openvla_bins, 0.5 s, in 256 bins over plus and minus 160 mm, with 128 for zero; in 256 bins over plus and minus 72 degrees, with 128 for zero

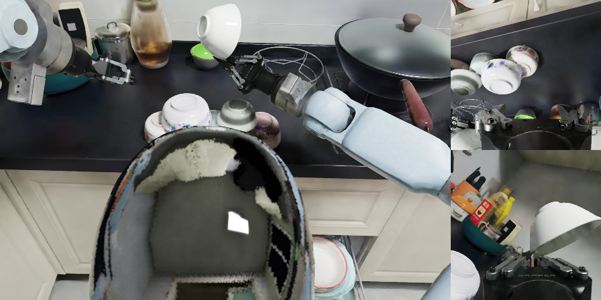R -20 -221 843, -78 -50 38, 53 -85 -3, 6. L -222 -144 730, 24 5 97, -95 -19 24, 85. Camera 631, 2 -72 -69

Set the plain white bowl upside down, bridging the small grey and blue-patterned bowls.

111 151 98 93 93 157 0 128 128 128 128 128 128 210
